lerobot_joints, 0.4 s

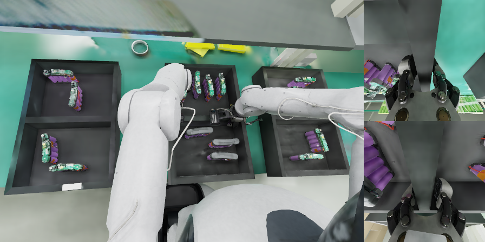R joints 18 -77 -62 -82 -7 -21 30, 416 -167 72, 1 0 -100, 100 1 1, 49. L joints -9 -97 73 -50 94 -17 39, 492 119 74, 0 0 -100, -2 100 0, 35. Camera 159 204 927, 28 -16 -95, -5 -99 15
{"right_j1.pos": 18.1, "right_j2.pos": -77.0, "right_j3.pos": -61.8, "right_j4.pos": -81.7, "right_j5.pos": -7.4, "right_j6.pos": -21.4, "right_j7.pos": 29.8, "right_grip.pos": 41, "left_j1.pos": -9.1, "left_j2.pos": -97.4, "left_j3.pos": 72.8, "left_j4.pos": -49.5, "left_j5.pos": 94.2, "left_j6.pos": -16.5, "left_j7.pos": 39.2, "left_grip.pos": 29}

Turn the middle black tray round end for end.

{"right_j1.pos": 18.3, "right_j2.pos": -76.9, "right_j3.pos": -61.8, "right_j4.pos": -82.2, "right_j5.pos": -7.5, "right_j6.pos": -21.5, "right_j7.pos": 29.8, "right_grip.pos": 0, "left_j1.pos": -8.9, "left_j2.pos": -97.5, "left_j3.pos": 72.8, "left_j4.pos": -49.1, "left_j5.pos": 94.3, "left_j6.pos": -16.6, "left_j7.pos": 39.7, "left_grip.pos": 0}
